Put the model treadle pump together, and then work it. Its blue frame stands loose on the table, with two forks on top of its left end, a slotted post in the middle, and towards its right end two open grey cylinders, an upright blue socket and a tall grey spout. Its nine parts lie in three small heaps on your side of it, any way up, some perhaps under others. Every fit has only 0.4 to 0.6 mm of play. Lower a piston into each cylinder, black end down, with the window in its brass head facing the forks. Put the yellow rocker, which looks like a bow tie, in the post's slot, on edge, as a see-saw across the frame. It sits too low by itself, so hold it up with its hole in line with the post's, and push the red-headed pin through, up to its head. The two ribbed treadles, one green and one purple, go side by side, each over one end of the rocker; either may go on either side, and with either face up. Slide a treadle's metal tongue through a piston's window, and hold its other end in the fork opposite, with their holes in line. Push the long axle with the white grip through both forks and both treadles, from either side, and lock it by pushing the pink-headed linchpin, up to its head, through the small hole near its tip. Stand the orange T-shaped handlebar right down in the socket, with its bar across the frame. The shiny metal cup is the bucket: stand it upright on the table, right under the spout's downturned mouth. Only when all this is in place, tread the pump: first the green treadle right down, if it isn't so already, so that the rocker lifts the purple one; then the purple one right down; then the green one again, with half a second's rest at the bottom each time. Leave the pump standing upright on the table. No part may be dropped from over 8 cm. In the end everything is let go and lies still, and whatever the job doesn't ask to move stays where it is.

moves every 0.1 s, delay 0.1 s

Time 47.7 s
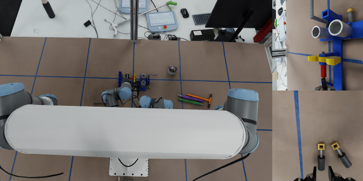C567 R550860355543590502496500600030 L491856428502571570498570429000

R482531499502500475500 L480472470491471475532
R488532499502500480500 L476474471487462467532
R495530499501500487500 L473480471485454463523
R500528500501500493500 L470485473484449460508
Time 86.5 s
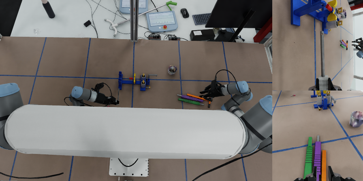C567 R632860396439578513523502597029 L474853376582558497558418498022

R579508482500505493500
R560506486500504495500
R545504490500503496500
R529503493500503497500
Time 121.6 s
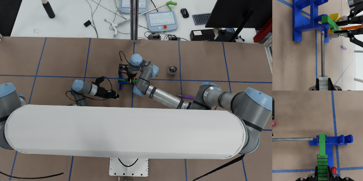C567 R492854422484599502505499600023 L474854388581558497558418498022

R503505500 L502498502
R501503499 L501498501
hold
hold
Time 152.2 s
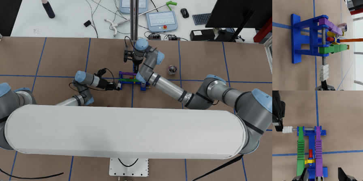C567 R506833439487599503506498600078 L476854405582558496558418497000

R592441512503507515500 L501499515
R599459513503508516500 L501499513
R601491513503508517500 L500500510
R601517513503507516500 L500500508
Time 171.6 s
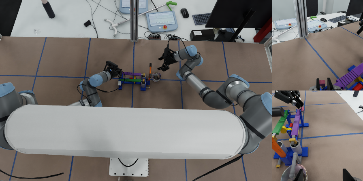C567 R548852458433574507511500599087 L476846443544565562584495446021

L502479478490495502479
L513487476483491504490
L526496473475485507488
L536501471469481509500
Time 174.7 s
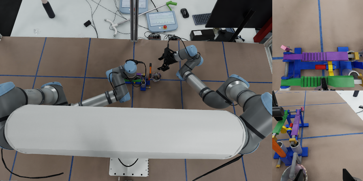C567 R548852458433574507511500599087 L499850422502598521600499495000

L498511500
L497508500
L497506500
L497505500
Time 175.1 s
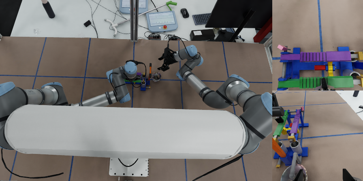C567 R548852458433574507511500599087 L499852422502598521600499495000

L497504500
L497503500
L497503500
L497502500
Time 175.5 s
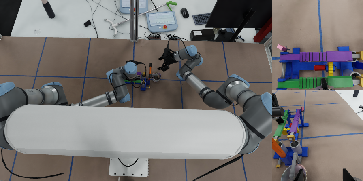C567 R548852458433574507511500599087 L499852422502598521600499495000

L497502500
L498501500
L498501500
hold
hold
hold
hold
hold
L498502500
L498502500
L498501500
L499501500
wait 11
L498492500
L498483500
L499478510
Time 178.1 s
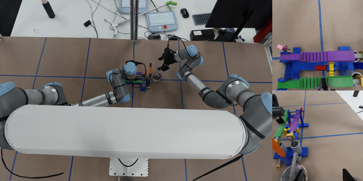C567 R548852458433574507511500599087 L499853422501598521600500495000

L500475522
L501479538
L504483549
L503493546
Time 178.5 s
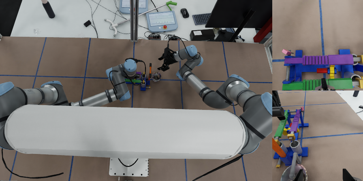C567 R548852458433574507511500599087 L498849426501598520600500495000

L504500539
L503505527
L503508517
L503509510
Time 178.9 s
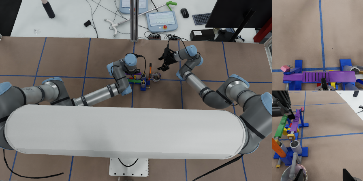C567 R548852458433574507511500599087 L498850435501598520600500495000

L503509506
L502507504
L502506503
L503503502
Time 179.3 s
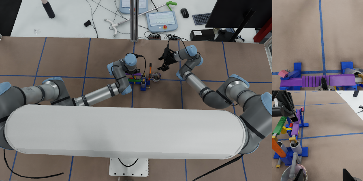C567 R548852458433574507511500599087 L498852437501598520600500495000

L503501501
L502500500
hold
hold
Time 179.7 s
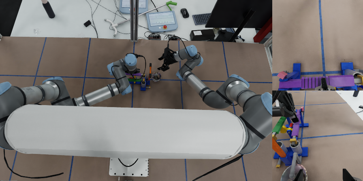C567 R548852458433574507511500599087 L499853437501598521600500495000

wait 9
L501491499
L501482499
L501478488
L501476478
L500481465
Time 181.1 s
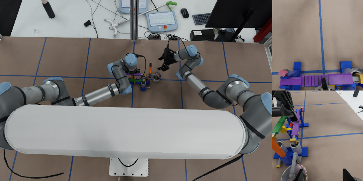C567 R548852458433574507511500599087 L499850436501598520600500495000

L498488453
L499497457
L499504464
L499509476
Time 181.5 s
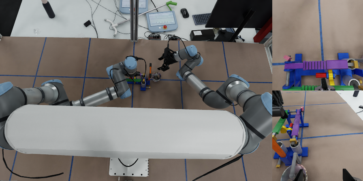C567 R548852458433574507511500599087 L499847427501598520600500495000

L499512486
L500513493
L500513497
L500511499
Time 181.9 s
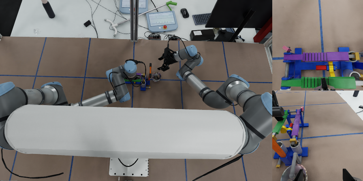C567 R548852458433574507511500599087 L498850423501598520600500495000

L499510499
L499507500
L499504500
L499502500
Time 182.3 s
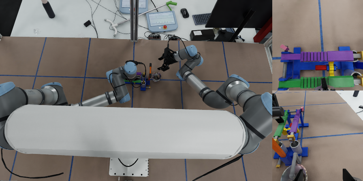C567 R548852458433574507511500599087 L498852422501598521600500495000

hold
hold
hold
hold
hold
hold
hold
L499501500
L499502500
L499502500
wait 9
L499493499
L499485499
L496473497
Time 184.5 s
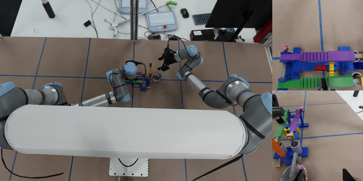C567 R548852458433574507511500599087 L498853422501598521600500495000

L494463496
L483454491
L472450485
L463449478
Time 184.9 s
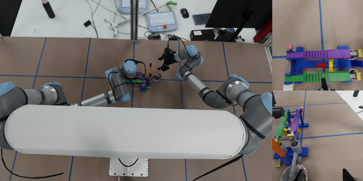C567 R548852458433574507511500599087 L497846421501598520600500495000

L456450473
L457456474
L460462475
L468470481
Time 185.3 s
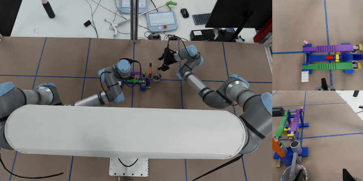C567 R548852458433574507511500599087 L488834415501598520600500495000

L475477486
L484485491
L490490496
L494494498
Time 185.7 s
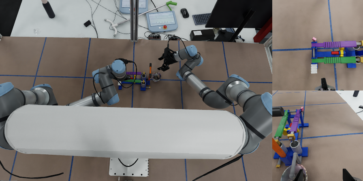C567 R548852458433574507511500599087 L481829411501598520600500495000

L496496500
L498497501
L498497501
L499497501
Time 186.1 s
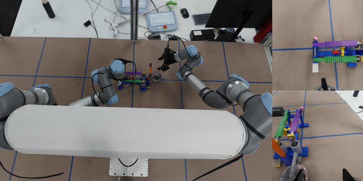C567 R548852458433574507511500599087 L480828410501598520600500495000

L499498501
hold
hold
hold
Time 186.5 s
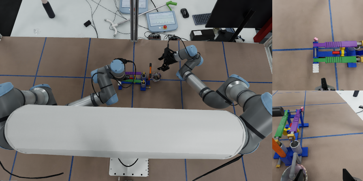C567 R548852458433574507511500599087 L480828411501598521600500495000

hold
hold
hold
hold
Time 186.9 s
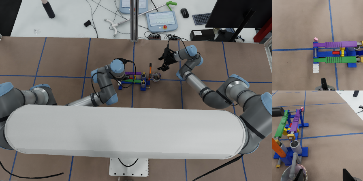C567 R548852458433574507511500599087 L480827411501598521600500495000

hold
hold
hold
hold
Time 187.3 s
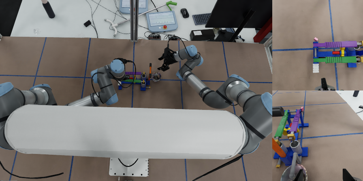C567 R548852458433574507511500599087 L480827411501598521600500495000

hold
hold
hold
hold
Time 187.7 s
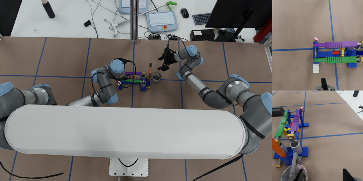C567 R548852458433574507511500599087 L480828411501598521600500495000

done
